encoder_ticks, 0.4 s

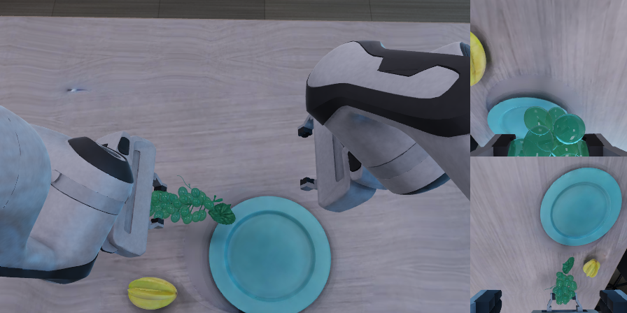R joints 1 10 11 -137 52 140 104, 474 -92 281, -2 54 -84, -100 0 3, 78. L joints 2 24 -9 -140 -68 148 13, 428 156 154, -1 -55 -84, 100 0 -2, 51. Camera 196 15 925, 39 1 -92, 2 -100 0
2060,2157,2171,485,2644,3642,3230,78,2074,2324,1951,453,1275,3729,2201,51

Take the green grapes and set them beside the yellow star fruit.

2060,2153,2169,482,2641,3634,3234,78,2137,2338,1995,415,1286,3690,2309,48
